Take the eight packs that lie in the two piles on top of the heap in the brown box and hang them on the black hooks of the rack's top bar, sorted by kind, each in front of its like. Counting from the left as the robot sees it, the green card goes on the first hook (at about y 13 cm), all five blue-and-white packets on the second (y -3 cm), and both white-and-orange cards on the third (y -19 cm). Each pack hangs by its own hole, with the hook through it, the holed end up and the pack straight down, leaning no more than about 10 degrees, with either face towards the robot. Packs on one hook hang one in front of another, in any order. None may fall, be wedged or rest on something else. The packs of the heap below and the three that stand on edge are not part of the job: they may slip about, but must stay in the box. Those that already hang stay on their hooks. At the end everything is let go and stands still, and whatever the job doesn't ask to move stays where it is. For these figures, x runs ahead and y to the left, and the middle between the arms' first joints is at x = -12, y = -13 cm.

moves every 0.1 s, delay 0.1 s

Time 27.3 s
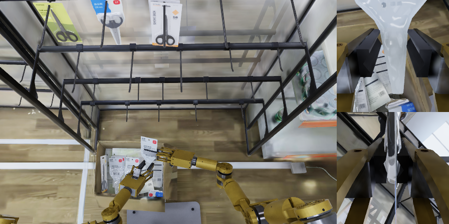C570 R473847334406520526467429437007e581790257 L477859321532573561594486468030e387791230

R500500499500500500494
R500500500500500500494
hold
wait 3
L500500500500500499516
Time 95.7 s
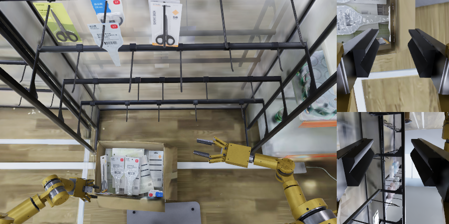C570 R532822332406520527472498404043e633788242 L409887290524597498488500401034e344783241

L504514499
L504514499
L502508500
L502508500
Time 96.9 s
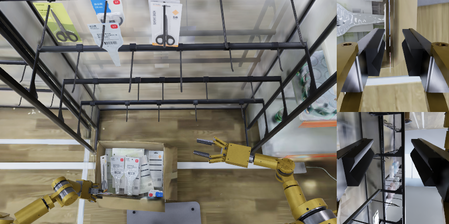C570 R532822332406520527472498404043e633788242 L412901288523597496490498400020e350786242

L501500501500500500480
L500500500500500500491
hold
hold
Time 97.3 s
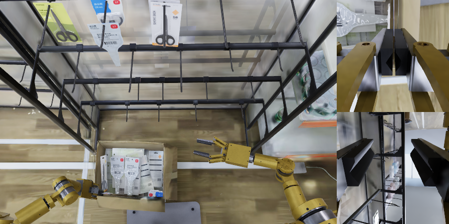C570 R532822332406520527472498404043e633788242 L412901290523597497490499400002e350785242

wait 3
L500494500
L499488501
L498473503
L497462504
L497458505
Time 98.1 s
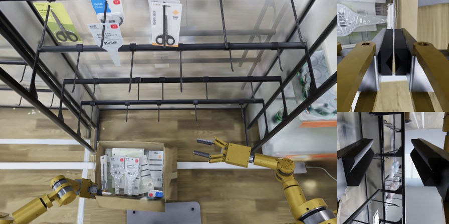C570 R532822332406520527472498404043e633788242 L411891290522597497490499401002e347784243

L497457505
L497457506
L497457507
L499475505
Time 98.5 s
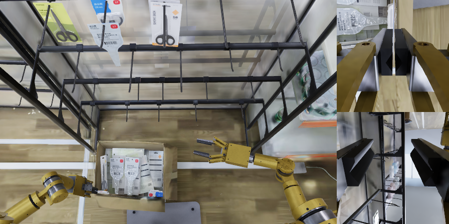C570 R532822332406520527472498404043e633788242 L409873291522597496490498400002e344783244

L500492504
hold
hold
L506503501499499501499e506503503
L519512503499497502499e521509509
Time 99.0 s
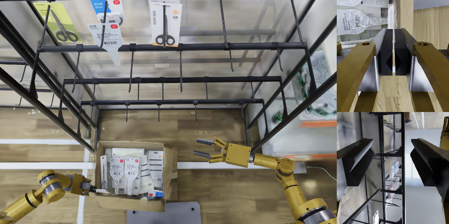C570 R532822332406520527472498404043e633788242 L410872291522598496491498400002e346783246

L537521507499496503499e539515515
L552524510498496504499e555517522
L563520515500497505499e566514527
L567513519503498506499e569508527
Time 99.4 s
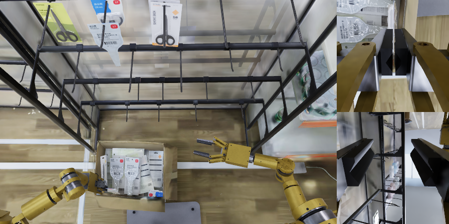C570 R532822332406520527472498404043e633788242 L428882295515599496498496400002e363788253

L563504520505500506499e565502524
L551498519505501505499e554498519
L533496513504500503499e534497512
L515497506e514498505
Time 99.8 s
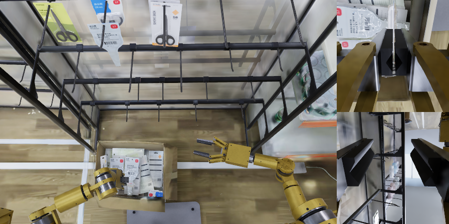C570 R532822332406520527472498404043e633788242 L448882301508600502499503400002e383789259

L504499502
hold
hold
hold
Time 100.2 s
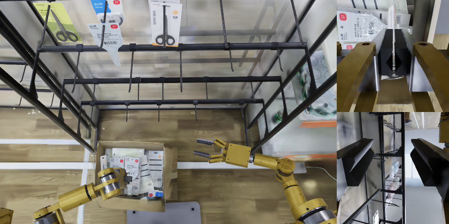C570 R532822332406520527472498404043e633788242 L448882302507600503499503400002e386788260

hold
L499501500
L499502500500501499499
L500502499
L499503499500500499499
L500503500
L499503500
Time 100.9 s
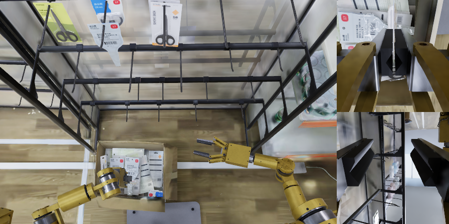C570 R532822332406520527472498404043e633788242 L448883303508600504498504400002e385789260

L500502500499500499499
L499502500
L499503500
L500503500
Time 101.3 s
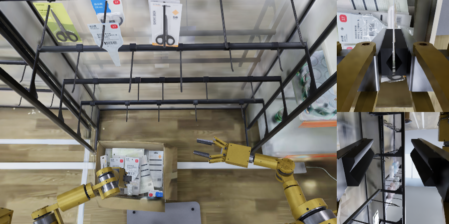C570 R532822332406520527472498404043e633788242 L448884303509600503498503400002e385789260

L499502500
L500502500
L500503499
L500503499
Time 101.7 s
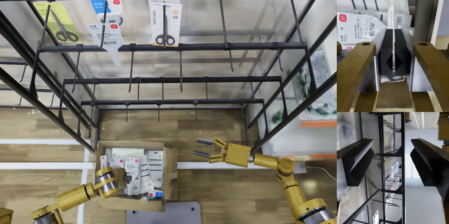C570 R532822332406520527472498404043e633788242 L448885303509600503499503400002e384789260

L499502500
L500502500
L500503500
L500503500
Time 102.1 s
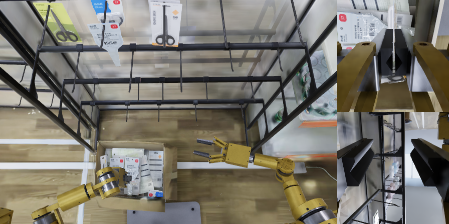C570 R532822332406520527472498404043e633788242 L448886303509600503499503400002e385789260

L500502500
L500502500
L500503499
L499503499
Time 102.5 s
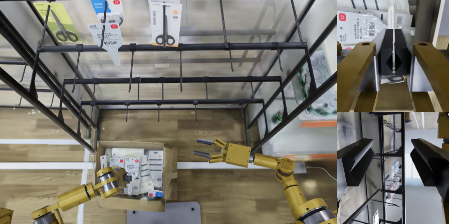C570 R532822332406520527472498404043e633788242 L448887303509600503499503400002e385789260

L500502500
L500503500
L500500500
L500500500
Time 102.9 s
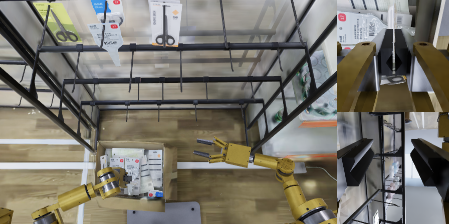C570 R532822332406520527472498404043e633788242 L448887303509600503499503400002e385789260

hold
hold
L499499499
L499498498
L495499499
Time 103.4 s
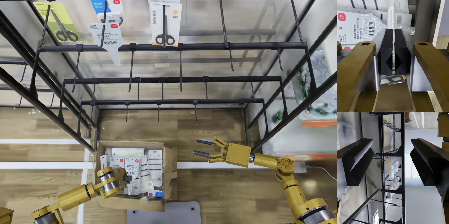C570 R532822332406520527472498404043e633788242 L448887302509600503498503400002e384789260

L491499500
L488499500
L488499500
L488500500
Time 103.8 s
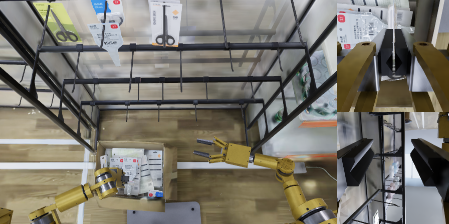C570 R532822332406520527472498404043e633788242 L444887303509600503498503400002e381789259

L489500500
L488499499
L488499499
L488499500
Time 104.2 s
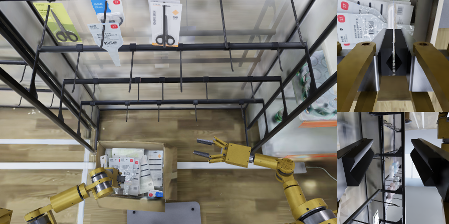C570 R532822332406520527472498404043e633788242 L439886303509600503498503400002e377789258

L488499500
L488499500
L488500500
L493482504502500499499
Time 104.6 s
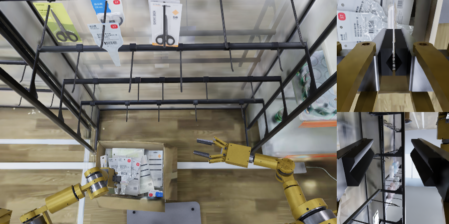C570 R532822332406520527472498404043e633788242 L435886303509600503498503400002e373789258

L498463507503500498499
L498456511504500497499
L494456515505500497499
L495474510503500498499
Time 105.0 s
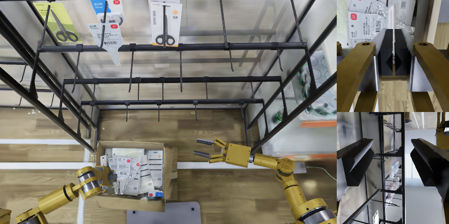C570 R532822332406520527472498404043e633788242 L432869306512599508498508400002e370788258

L499493504
L500500500
L500499500
L499502507e499499504
L496509524501503499499e497496515
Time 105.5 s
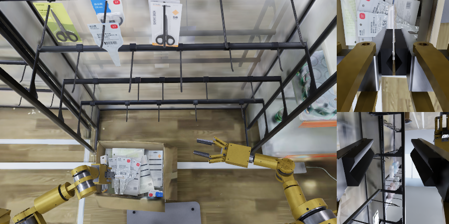C570 R532822332406520527472498404043e633788242 L433868307513599508498508400002e368788260

L491514544501506499499e495492525
L486514556502505499499e495489532
L486508557503502498499e494488529
L487504540502501499499e495491520
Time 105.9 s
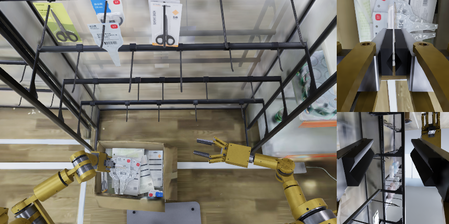C570 R532822332406520527472498404043e633788242 L429874327517598509490511401002e367785268

L493500519e498496509
L498499505
hold
hold
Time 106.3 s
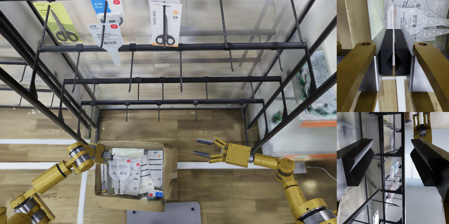C570 R532822332406520527472498404043e633788242 L428874332517598510490511401002e366783272

hold
L500501500
L500502500
L500503500500499499499
L500503500
L500503500
L500503500
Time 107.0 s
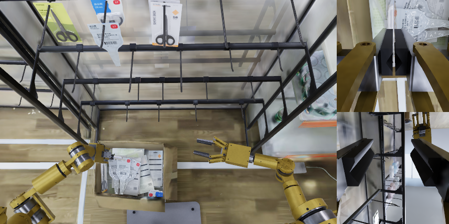C570 R532822332406520527472498404043e633788242 L428875332518598510491512401002e366783272

L500503499
L500503499
L500503500
L500503500
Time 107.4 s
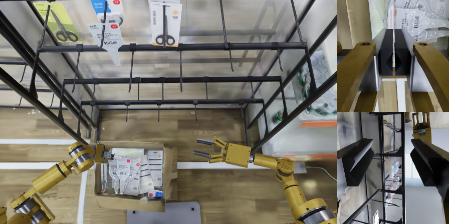C570 R532822332406520527472498404043e633788242 L428876332518598510491512401002e366783272

L500502500
L500502499
L500502499
L500503499
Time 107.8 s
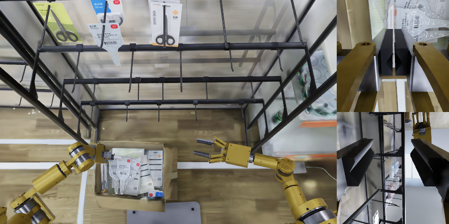C570 R532822332406520527472498404043e633788242 L428876333518598510492512401002e366783272

L500500500
L500500500
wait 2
L500498501
L500495502
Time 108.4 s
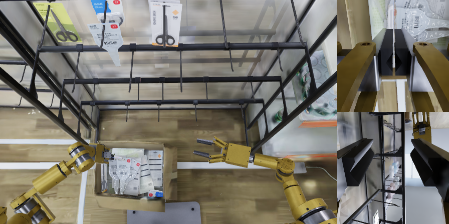C570 R532822332406520527472498404043e633788242 L428877332518598510492512401002e366783272

L500494508
L501495513
L501495515
L502494515
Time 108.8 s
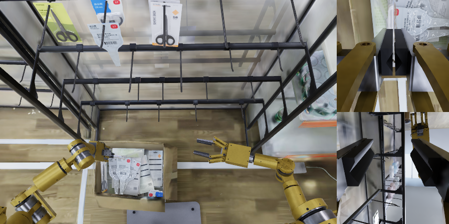C570 R532822332406520527472498404043e633788242 L428875336518598510491511401002e367782275

L501495511
L501499509
L501502507
L501504504
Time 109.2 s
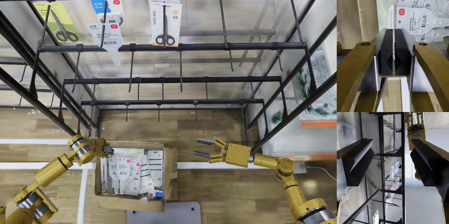C570 R532822332406520527472498404043e633788242 L428874339517598510491511401002e369781277

L500505502
L500505496
L500504491
L500505488
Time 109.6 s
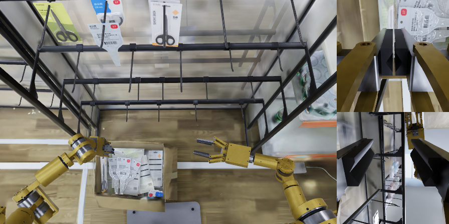C570 R532822332406520527472498404043e633788242 L429876339518598510491511401002e369781277

L499505486
L499505486
L499505486
L499506485
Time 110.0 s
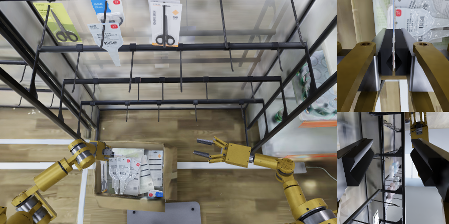C570 R532822332406520527472498404043e633788242 L428877335518598511491513401002e367783273

L499505488
L500502493
L501499496
L501495496
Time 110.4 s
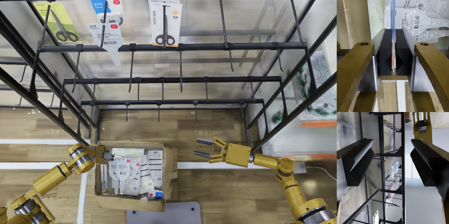C570 R532822332406520527472498404043e633788242 L428878332518598511491512401003e366784270

L501493496
L499493495
L498493494500498500497
L495494492500497501497
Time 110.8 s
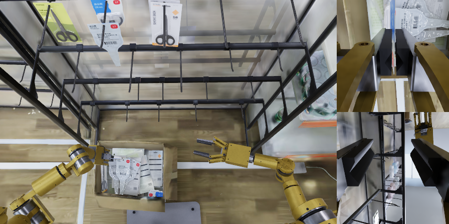C570 R532822332406520527472498404043e633788242 L427875330518598511493512401003e365784269

L494494491500496500497
L494494489500495500497
L493493487500495501497
L492488485498494501497
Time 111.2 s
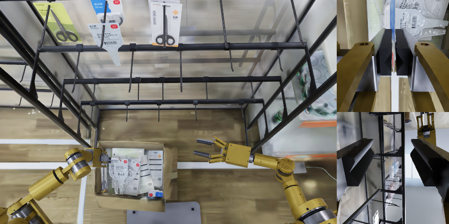C570 R532822332406520527472498404043e633788242 L424871326515598512501512401004e363785266

L491483484497493501497
L491480486496493501497
L492478486494493501496
L496479490494498501496
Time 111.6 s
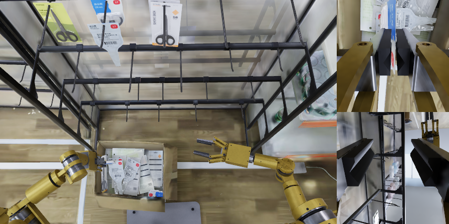C570 R532822332406520527472498404043e633788242 L419864320512599507510506401005e363785266

L501481494495502501496
L501483496495503501496
L502484496495504500496
L502487496495505501500
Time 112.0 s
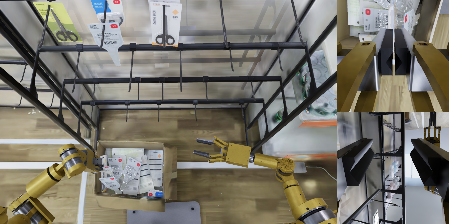C570 R532822332406520527472498404043e633788242 L419857315510599497505496400002e366783272

L502489494495505501500
L502491493495504501500
L502493490494504501499
L498495490496502501499
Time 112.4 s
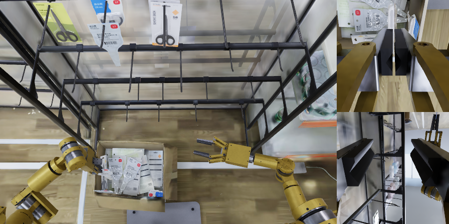C570 R532822332406520527472498404043e633788242 L419854311508599488499489401002e367782275

L494497491
L492499489499500500499
L491499488
L492499491499500500499
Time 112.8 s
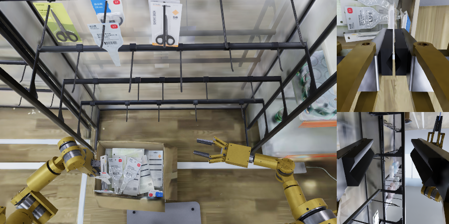C570 R532822332406520527472498404043e633788242 L417853308507599487498487401002e366782275

L492501490
L491501490
L490502488
L490502488
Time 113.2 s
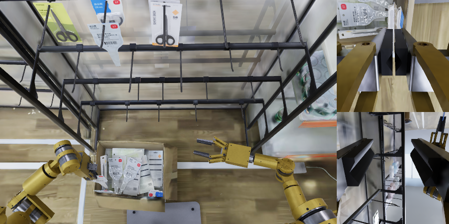C570 R532822332406520527472498404043e633788242 L413853304507599486498486401002e363783272

L490501488
L493501492
L493502492
L491503490
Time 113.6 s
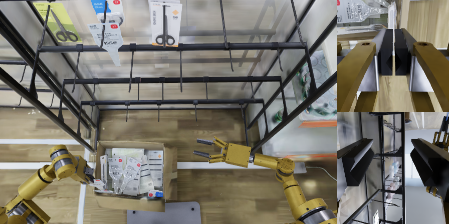C570 R532822332406520527472498404043e633788242 L410853300507599486498486401002e360783268

L490503489
L492503491
L496501491
L499500489
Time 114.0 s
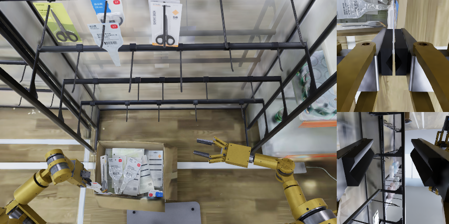C570 R532822332406520527472498404043e633788242 L407854297507599487498487401002e357784264

L500500492
L500501497
L500501501
L500500503
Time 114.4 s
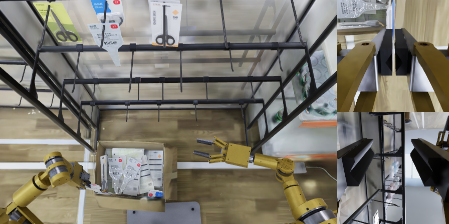C570 R532822332406520527472498404043e633788242 L407854295508599487499487401002e356784263

L500500509
L500500513e508500507
L500500509e507501504
L502490512
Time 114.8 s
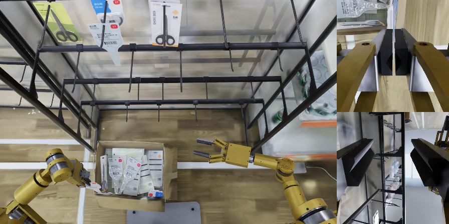C570 R532822332406520527472498404043e633788242 L407854298507599486498486401002e358784266

L500480519
L501465524
L502455522
L503471516
